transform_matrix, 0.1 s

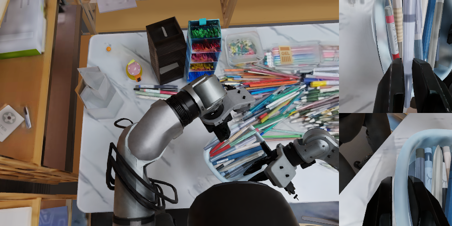R 151 -115 111, -33 70 -63, 83 54 17, 13. L 247 -53 151, -31 -40 -86, -83 -32 45, 9. Camera 104 85 749, 32 0 -95, -2 -100 0
right matrix: -0.458 0.825 -0.331 0.151 0.468 0.540 0.700 -0.115 0.756 0.166 -0.633 0.111; gripper: 0.013
left matrix: 0.457 -0.833 -0.310 0.247 -0.857 -0.319 -0.405 -0.053 0.238 0.451 -0.860 0.151; gripper: 0.009

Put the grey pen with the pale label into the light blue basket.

right matrix: -0.458 0.825 -0.330 0.151 0.468 0.540 0.700 -0.115 0.756 0.166 -0.633 0.111; gripper: 0.004
left matrix: 0.470 -0.828 -0.307 0.245 -0.846 -0.324 -0.423 -0.060 0.250 0.459 -0.853 0.157; gripper: 0.000
